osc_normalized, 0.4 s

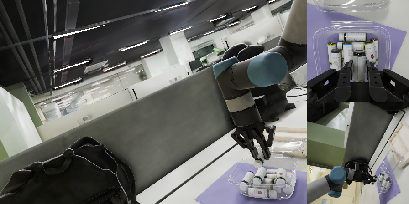R 408 77 115, 0 0 -100, -95 -30 0, 22. Camera -34 562 435, 89 -45 -7, -44 -81 -40

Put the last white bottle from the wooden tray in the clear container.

[0.014, -0.032, -0.193, 0.000, 0.000, 0.000, 0.99]
